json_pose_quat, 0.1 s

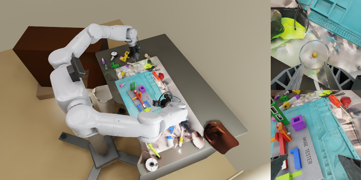R 496 -88 91, 2 76 -65, 94 -24 -25, 81. L 539 362 78, 13 -23 -97, -90 -44 -2, 33. Camera 68 -577 1118, 26 51 -82, 89 -45 0
{"right": {"position": [0.496, -0.088, 0.091], "rotation": [0.337, -0.747, -0.516, -0.249], "gripper": 0.081}, "left": {"position": [0.539, 0.362, 0.078], "rotation": [0.062, 0.839, -0.527, 0.116], "gripper": 0.033}}

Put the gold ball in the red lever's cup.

{"right": {"position": [0.496, -0.088, 0.090], "gripper": 0.083}, "left": {"position": [0.538, 0.362, 0.067], "rotation": [0.066, 0.842, -0.524, 0.112]}}
